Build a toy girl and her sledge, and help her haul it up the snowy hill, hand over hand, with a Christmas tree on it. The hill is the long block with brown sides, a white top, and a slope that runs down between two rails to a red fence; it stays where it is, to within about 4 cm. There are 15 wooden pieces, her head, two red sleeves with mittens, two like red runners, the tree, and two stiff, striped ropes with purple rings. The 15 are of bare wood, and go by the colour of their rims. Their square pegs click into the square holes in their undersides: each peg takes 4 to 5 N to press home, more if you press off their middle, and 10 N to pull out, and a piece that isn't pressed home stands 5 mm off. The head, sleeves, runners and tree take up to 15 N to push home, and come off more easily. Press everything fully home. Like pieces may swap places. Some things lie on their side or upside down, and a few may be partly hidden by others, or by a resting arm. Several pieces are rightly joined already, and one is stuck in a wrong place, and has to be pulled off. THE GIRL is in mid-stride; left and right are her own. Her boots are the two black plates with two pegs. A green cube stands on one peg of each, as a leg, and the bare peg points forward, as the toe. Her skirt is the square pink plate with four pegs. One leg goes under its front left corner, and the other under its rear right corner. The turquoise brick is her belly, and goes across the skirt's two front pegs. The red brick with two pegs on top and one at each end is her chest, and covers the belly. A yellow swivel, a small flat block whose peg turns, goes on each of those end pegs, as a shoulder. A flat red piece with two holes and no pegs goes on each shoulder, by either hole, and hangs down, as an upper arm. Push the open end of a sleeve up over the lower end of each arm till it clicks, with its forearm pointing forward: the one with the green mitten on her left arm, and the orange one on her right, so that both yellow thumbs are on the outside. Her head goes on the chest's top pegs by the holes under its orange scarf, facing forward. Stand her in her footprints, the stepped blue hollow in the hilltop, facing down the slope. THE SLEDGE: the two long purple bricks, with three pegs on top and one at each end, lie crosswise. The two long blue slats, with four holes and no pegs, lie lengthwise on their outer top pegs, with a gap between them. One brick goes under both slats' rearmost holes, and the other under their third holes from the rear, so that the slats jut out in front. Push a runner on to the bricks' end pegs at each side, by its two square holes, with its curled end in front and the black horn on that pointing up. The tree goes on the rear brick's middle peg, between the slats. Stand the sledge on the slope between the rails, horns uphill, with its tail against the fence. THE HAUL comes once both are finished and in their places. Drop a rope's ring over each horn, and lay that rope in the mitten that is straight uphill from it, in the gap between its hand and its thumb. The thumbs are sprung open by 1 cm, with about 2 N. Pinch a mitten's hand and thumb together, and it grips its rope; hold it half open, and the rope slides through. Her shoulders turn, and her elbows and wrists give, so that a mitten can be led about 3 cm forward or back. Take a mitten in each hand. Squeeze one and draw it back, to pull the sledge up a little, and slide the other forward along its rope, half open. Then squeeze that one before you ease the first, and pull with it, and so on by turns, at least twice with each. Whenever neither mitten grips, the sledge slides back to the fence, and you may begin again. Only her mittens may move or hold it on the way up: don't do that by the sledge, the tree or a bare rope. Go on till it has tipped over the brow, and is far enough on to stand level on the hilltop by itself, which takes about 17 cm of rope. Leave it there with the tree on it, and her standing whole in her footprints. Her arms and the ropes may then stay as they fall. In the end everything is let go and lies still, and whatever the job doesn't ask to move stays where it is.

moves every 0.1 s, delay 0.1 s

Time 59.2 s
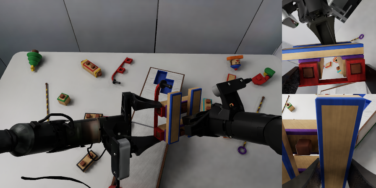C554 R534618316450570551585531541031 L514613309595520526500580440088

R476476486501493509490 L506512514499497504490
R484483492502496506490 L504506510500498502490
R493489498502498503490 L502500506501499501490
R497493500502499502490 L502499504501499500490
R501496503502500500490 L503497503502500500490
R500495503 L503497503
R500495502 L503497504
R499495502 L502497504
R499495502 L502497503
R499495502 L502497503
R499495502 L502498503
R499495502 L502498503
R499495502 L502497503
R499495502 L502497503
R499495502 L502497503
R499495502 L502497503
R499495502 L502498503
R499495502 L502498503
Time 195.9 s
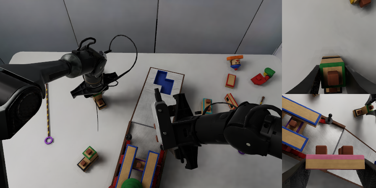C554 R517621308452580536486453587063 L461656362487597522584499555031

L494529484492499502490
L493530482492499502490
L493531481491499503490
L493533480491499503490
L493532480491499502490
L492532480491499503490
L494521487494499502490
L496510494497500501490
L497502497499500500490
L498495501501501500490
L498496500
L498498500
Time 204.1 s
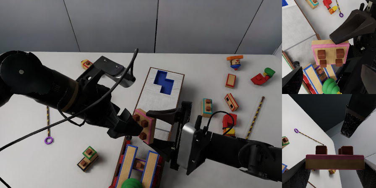C554 R505609305409515538511420559063 L496599303563577508561457434081

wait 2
L504505502
L509510503501501500500
L514516504
L517524505
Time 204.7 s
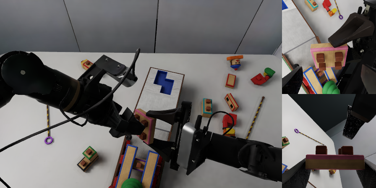C554 R505609305409515538511420559063 L498599304564576509560457432081

L518528504
L517528503
L513522501
L509517500
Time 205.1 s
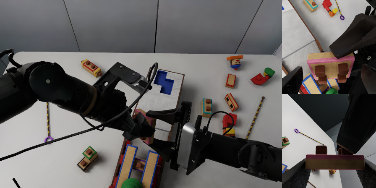C554 R505609305409515538511420559063 L503604305564576509560458432081

L505512499
L503509499
L501508498
L500508498
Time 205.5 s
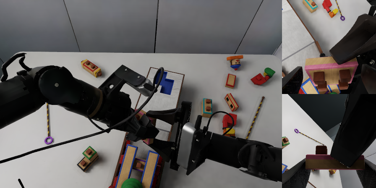C554 R505609305409515538511420559063 L505607306564576510560458432081

L500507498
L500507498
L500508498
L500508498
L500508498
L500508498
L500508498
L500506498
L500503498
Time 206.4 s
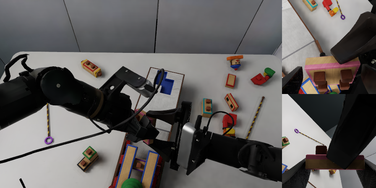C554 R505609305409515538511420559063 L505608305564576509560458432081

hold
L500501499500500500469
L500501500500500500469
L500501500499500500481
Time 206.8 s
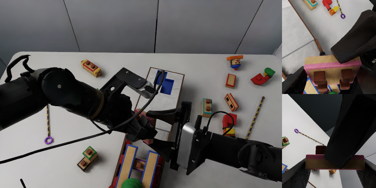C554 R505609305409515538511420559063 L505608305564577508560458432069

L500500500500500500488
L500500500500500500488
L500500500500500500488
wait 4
R500500500500500500520
R500500501500500500520
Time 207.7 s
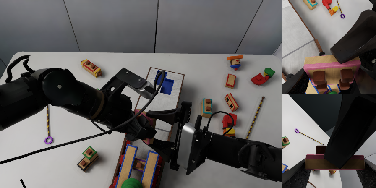C554 R505609305409515538511420559065 L505609305564577508560458432063

R500500501500500500514
hold
hold
hold
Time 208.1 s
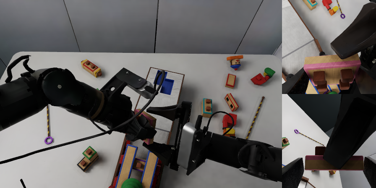C554 R505609305408514537511420559081 L505609305564577508560458432063

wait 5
R505499498
R509499497
R516498494
R521498491
R522498490
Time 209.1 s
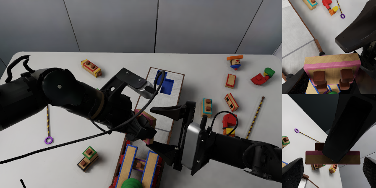C554 R508608304409514538512420559081 L505609305564577508560458432063

R522498490
R517498492
R513498493
R507499495
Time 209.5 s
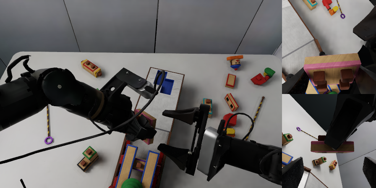C554 R514607302409515538511420559081 L505609305564577508560458432063

R504499496
R502500497
R501500498
R501500498
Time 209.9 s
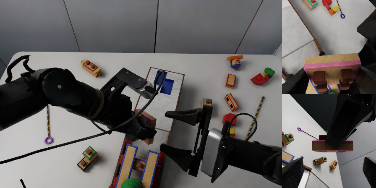C554 R515607301408515537511420559081 L505609305564577508560458432063

R501499498
R501499498
R502500499
R502500499
R502500499
R501500498
R501500498
R501500498
R503499507501503499500 L491499505494495501490
R504498514501506498500 L483498509489491503490
R507495531500512496500 L466499514478480507490
R510492547500518495500 L454499518470472509490
R515490557498522495500 L451512515465465512490
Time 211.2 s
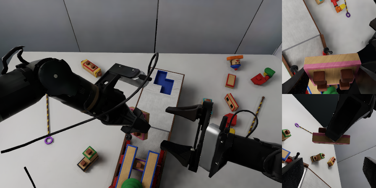C554 R516606306411517542512419558081 L499609308560580505570451447063

R519490560497524495500 L454524510463463513490
R523491559495525495500 L461535503463461515490
R525491557494526495500 L465540499464461515490
R529491555491527496500 L466543496465459517490
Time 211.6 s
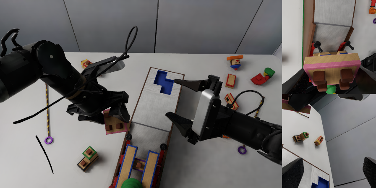C554 R522602324425522562522419555081 L486616313547588494588453500063

R532491553490528497500 L466545492465459518490
R537491551487529497500 L464546487466459520490
R542492549485531498500 L463545485467459521490
R544494541482531499500 L461544489471463520490
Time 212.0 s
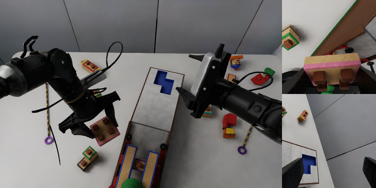C554 R532599341447532579536424555081 L477631312535592481582480553063

R543496532481529499500 L460543493475468518490
R532499519483522500500 L467532498484480513490
R522501510487514500500 L476521502492490507490
R512503503492507500500 L486510503497497504490
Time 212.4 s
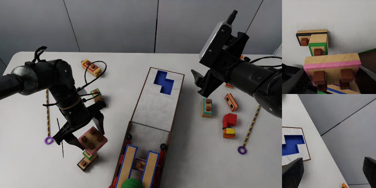C554 R544596351472546584552434554081 L466644311527591468562509578063

R507502500496503499500 L492504501
R501502499 L496502499
R498501499500499500500 L498500498
L498500499
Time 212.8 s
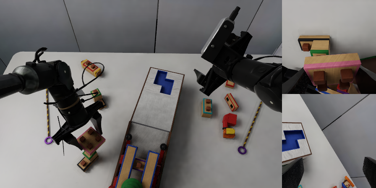C554 R546597352475550583555437555081 L465645312526591468560511579063

L497500499
L497500499
L497500499
L497500499
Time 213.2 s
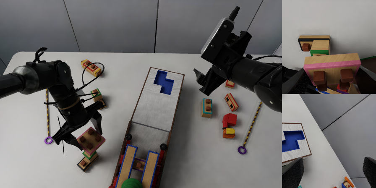C554 R546597352474550583555437555081 L465646312526591468560511579063

L497500499
L498500499
hold
hold
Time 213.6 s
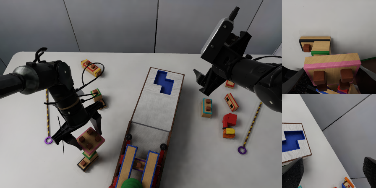C554 R546597352474550583554437555081 L464646312525591468560512579063

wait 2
L498502501500500499490
L498505501500499498490
L498507501
L499509501
L500509500
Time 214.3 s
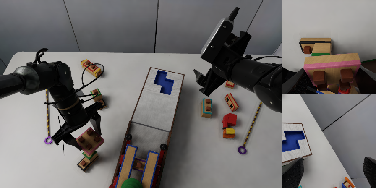C554 R546597352474550583554437555081 L464647312525591467560512579063

L501508500
L501506500
L500505500
L497502500501499499490
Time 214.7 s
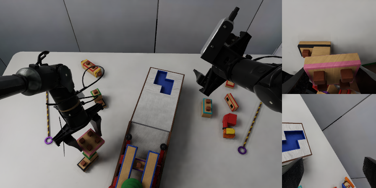C554 R546597352474550583554437555081 L464649312525591467560512579063

L494499499503500500490
L492500498
L489501497
L490501497
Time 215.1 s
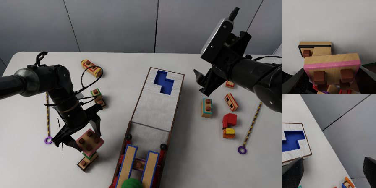C554 R546597352474550583554437555081 L463649311526591468560511579063

L492501498
L497499499502500497490
L500498501502499493490
L500498501503499492490
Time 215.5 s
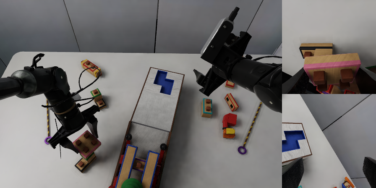C554 R546597352474550583554437555081 L461650311525591468560511579063

L500499501503499491490
L501501501502499491490
L501502501501499491490
L501502501501499491490
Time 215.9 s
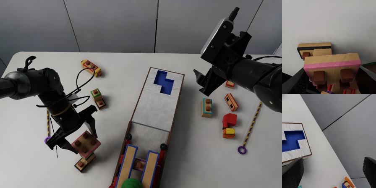C554 R546597352474550583554437555081 L461650311533589469561505579063

L502503501501499491490
L505501504502499494490
L508499508502498497490
L506500504501499499490
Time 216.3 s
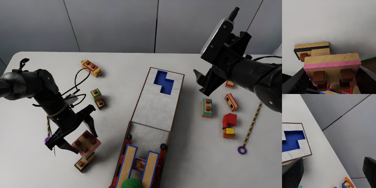C554 R546597352474550583554437555081 L461650311540587469561500579063

L505502500500500499490
L504502500
L503502500
L503502500
L503502500
L503502500
L503502500
L503502500
L503502500
L502502500
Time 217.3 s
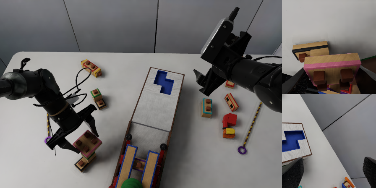C554 R546597352474550583554437555081 L462650311540586469561500579063

L501502500
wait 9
L498507500499498502490
L495512499499495504490
L494514499499496505490
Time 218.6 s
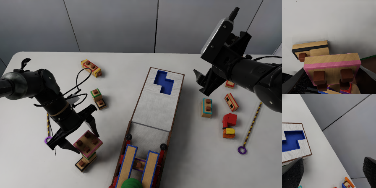C554 R546597352474550583554437555081 L462650311540586469561500579063

L493516500499497505490
L493517500500498505490
L493518501501499505490
L493518501501499504490
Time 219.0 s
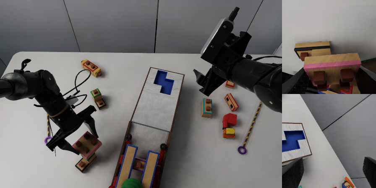C554 R546597352474550583554437555081 L461651310539586468559503581063

L494515501501499504490
L494515501501500504490
L494514501501499504490
L496509502501499503490
L499504502501499501490
L500500502
L501496502501498500490
L501497502
L501497501
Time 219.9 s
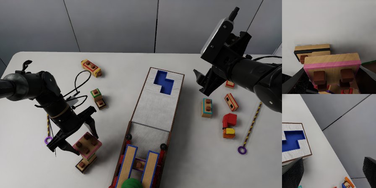C554 R546597352474550583554437555081 L461652310539586469558503581063

L500497502
L499498502
L499498502
L499498502
L499498502
L499498502
L499497501
L499497501
L499498501
L499498502
L499498502
L499490502
L499483502
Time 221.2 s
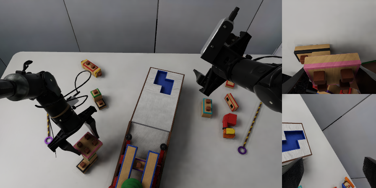C554 R546597352474550583554437555081 L462652310540586469558503582063

L503471520502489500490
L506459536502478500490
L508462558501464499490
L510470571499454498490
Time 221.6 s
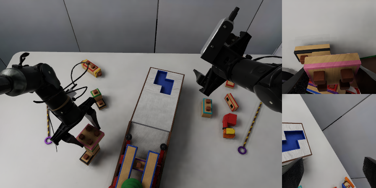C554 R546597352474550583554437555081 L464646318543587476545502589063

L508479578498449495490
L505486582497446494490
L498489582496446491490
L493491582496447489490
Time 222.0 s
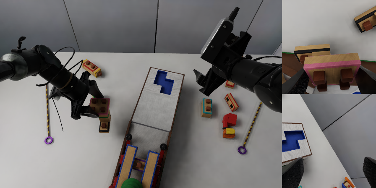C554 R546597352474550583554437555081 L468641341552585501492504600063

L486501563497457490490
L481510546498467493490
L483511524500482496490
L487508510500492498490
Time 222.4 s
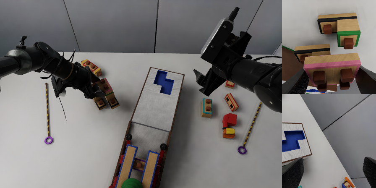C554 R546597352474550583554437555081 L466644360554581522449511585063

L492502503
L494498501
L498494501
L502490500501501499490
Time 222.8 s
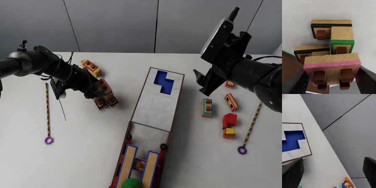C554 R546597352474550583554437555081 L465647361554581524445512583063

L502491500
L500491501
L500491501
L500491501
L500491501
L499491501
L499491501
L499492501
L500492501
L500492501
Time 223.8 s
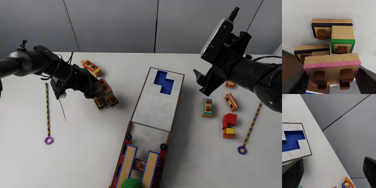C554 R546597352474550583554437555081 L465647361554581523446512583063

L500492501
L499492501
L499492501
L499494501
L499495501
L499495501
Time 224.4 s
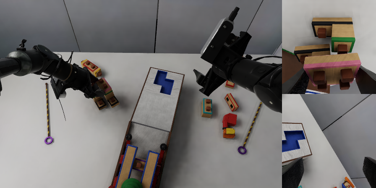C554 R546597352474550583554437555081 L465646361554581524446512583063

L500495501
L500495500
L499496500
L499496500
L499496500
L499496500
L499496500
L500496500
L499497500
L499498501
hold
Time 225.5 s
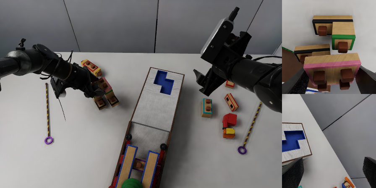C554 R546597352474550583554437555081 L465645361555580524446512583063

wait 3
L493506498
L487512496498500501490
L487515497499499502490
L491516498
